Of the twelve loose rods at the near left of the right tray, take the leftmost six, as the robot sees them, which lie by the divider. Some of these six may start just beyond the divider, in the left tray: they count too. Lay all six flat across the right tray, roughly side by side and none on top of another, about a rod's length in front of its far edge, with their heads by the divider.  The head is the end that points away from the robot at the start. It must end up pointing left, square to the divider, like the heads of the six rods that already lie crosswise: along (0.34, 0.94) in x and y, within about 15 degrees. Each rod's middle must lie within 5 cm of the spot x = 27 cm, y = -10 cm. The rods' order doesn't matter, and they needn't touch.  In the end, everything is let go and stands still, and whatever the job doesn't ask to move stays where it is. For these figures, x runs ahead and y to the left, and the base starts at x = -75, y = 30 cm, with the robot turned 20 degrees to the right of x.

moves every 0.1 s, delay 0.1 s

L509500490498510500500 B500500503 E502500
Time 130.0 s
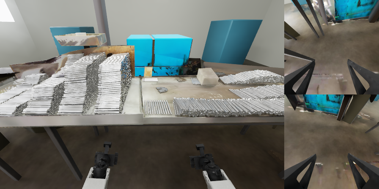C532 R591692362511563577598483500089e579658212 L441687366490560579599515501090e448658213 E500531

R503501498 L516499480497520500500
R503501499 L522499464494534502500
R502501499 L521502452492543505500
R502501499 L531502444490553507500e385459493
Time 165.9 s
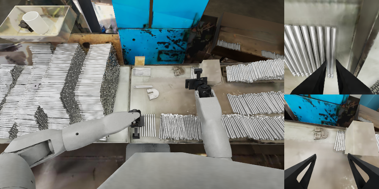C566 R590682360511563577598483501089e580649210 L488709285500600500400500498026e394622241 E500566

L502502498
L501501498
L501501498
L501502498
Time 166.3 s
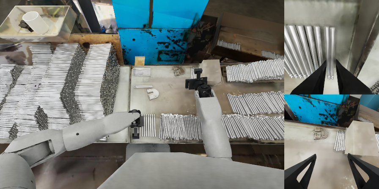C566 R590682360511563577598483501089e580649210 L488709285500600500400500498026e394622241 E500566

L501501499
L501501498
L501501499
L501501498
L501501499
L501501498
L501501498
L501501499
L501501498
L501501498500501500495
L501501498500501500495
L502499499500500500490
L502496499499500500490
L503484503499498499490
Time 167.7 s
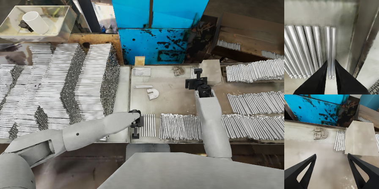C566 R590682360511563577598483501089e580649210 L487710285499600500400499499020e395622241 E500566

L503473508500495499495
L510468532500483499495
L515467559501471500495
L518477577502464500505
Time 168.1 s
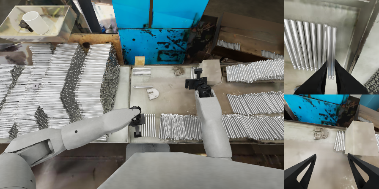C566 R590682360511563577598483501089e580649210 L488702294498600497403498476020e398623244 E500566

L525485576502463499500
L522493569500462499500
L519495567500462499500
L515495570500462499500
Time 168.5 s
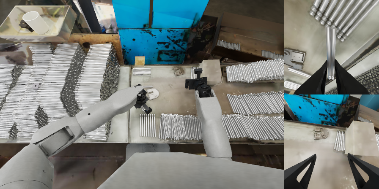C566 R590682360511563577598483501089e580649210 L494700323499600499430499428020e414628254 E500566

L512493573500462499500
L512494573501462499500
L512496572501462499500
L512499559500469498500
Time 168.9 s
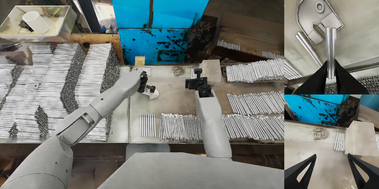C566 R590682360511563577598483501089e580649210 L494701351498600499479499402020e432630264 E500566

L511501547500476498500e540489528
L509503529500486498500e527491519
L505504519500492499500
L505500509500496499500
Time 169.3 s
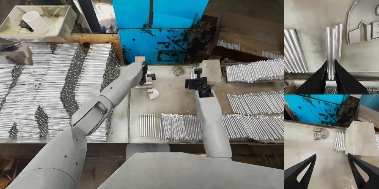C566 R590682360511563577598483501089e580649210 L496705364499600499502499400020e444628272 E500566

L506496504
L505492503
L504492504
L504492503
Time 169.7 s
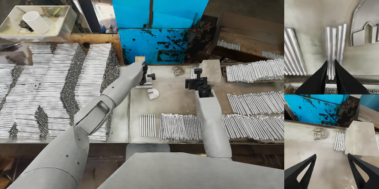C566 R590682360511563577598483501089e580649210 L496706365499600499504499400020e446628272 E500566

L503493503
L502495502
L501497501
L501498500
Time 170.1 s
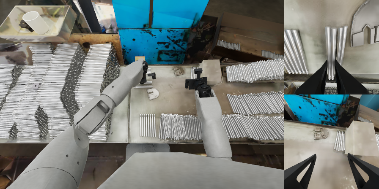C566 R590682360511563577598483501089e580649210 L496704366500600500504500400020e446628273 E500566

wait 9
L499502501
L499505502
L500508503
L500510502
L500508501
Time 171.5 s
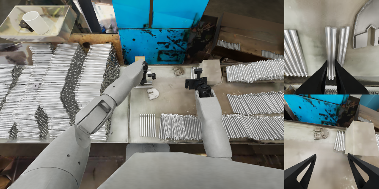C566 R590682360511563577598483501089e580649210 L496708366500600499505499400020e448628273 E500566

L500505500
hold
hold
hold
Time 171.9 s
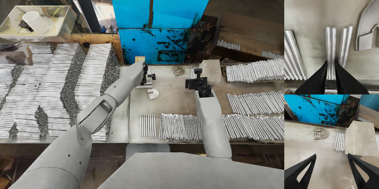C566 R590682360511563577598483501089e580649210 L496709366500600499505499400020e449628273 E500566

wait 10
L500495500500500500514
L500492500500500500506
L499484494500503500500
L498478488500505500500
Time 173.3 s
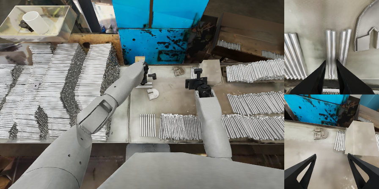C566 R590682360511563577598483501089e580649210 L499706366502600500502500400026e446628272 E500566

L494478468500515501500
L490484447500524502500
L489495432499529502500
L489501431499529502500
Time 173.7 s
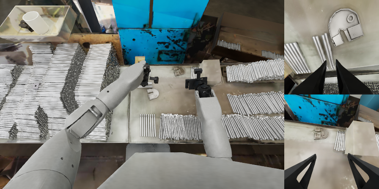C566 R590682360511563577598483501089e580649210 L500697349502600501473501404025e432629266 E500566

L489501434499531502500
L490500435500532501500
L491500437500532501500
L491502437500533502500e460486484
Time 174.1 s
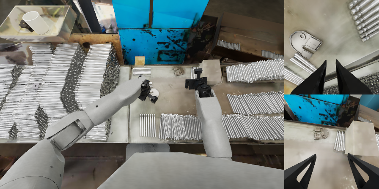C566 R590682360511563577598483501089e580649210 L499697323502600500433501426025e416629255 E500566

L492502439500533501500e463484487
L490500444500533501500
L491500451502533501500
L493504448501533501500
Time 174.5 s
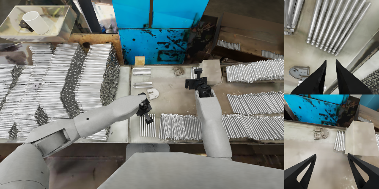C566 R590682360511563577598483501089e580649210 L498699299501600500406501467025e404625250 E500566

L495510454500527501500
L495511467500520501500
L495513483501511501500
L495513491501505501500
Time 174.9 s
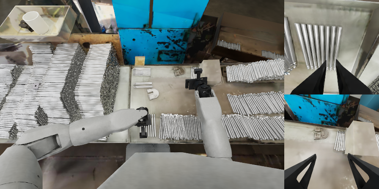C566 R590682360511563577598483501089e580649210 L498704284501600500400501497025e400623247 E500566

L496508497
L496503499
L498501499
L498501498
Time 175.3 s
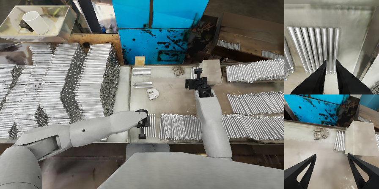C566 R590682360511563577598483501089e580649210 L497706284500600500400500498025e399623246 E500566

L498500499
L498500499
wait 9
L498502500
L496505501
L496508501
L498509500
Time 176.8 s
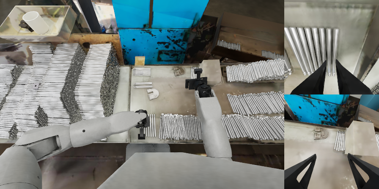C566 R590682360511563577598483501089e580649210 L496708285500600500400500498025e399623246 E500566

L500507499
L501505498
L501502499
L501502499
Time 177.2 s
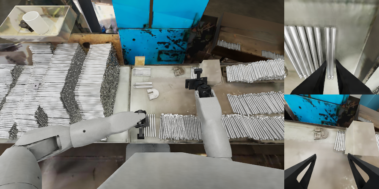C566 R590682360511563577598483501089e580649210 L495710285500600501400500498025e399623246 E500566

L501502499
L501502499
L501502499
L501502499
L501502499
L501502499
L500502499
L501502499
L501502499
L500502499
L501502499
L501502499499500500495
L501502499499500500495
L501499499500500499490
L503497499500500499490
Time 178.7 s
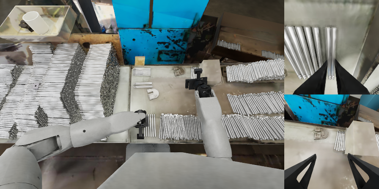C566 R590682360511563577598483501089e580649210 L494710285499600500400499499020e399623246 E500566

L503486503500498499495
L504475507499497499495
L504469530499486499495
L505467555501475499505
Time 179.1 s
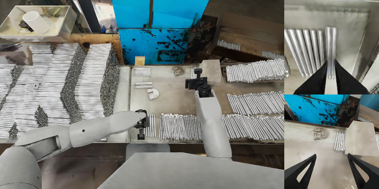C566 R590682360511563577598483501089e580649210 L496704285500600496400499491020e400623247 E500566

L505476572503469500500
L509486571502468499500
L511494565500468499500
L510496563500468499500
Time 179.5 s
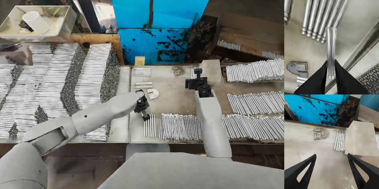C566 R590682360511563577598483501089e580649210 L494699314499600499415499447020e408625254 E500566

L510495566500467499500
L509494569500467499500
L510494569500467499500
L511494568501467499500
